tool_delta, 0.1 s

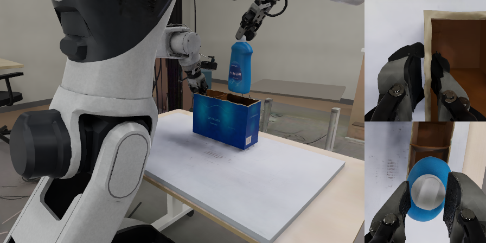R 200 25 953, -45 82 35, 61 0 79, 33. L 82 269 1072, 31 90 31, 71 0 -70, 3. Camera 416, 0 33 95, 100 0 0

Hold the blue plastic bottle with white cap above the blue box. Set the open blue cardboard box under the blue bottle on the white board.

R499500502500500500467 L498500503500500500497
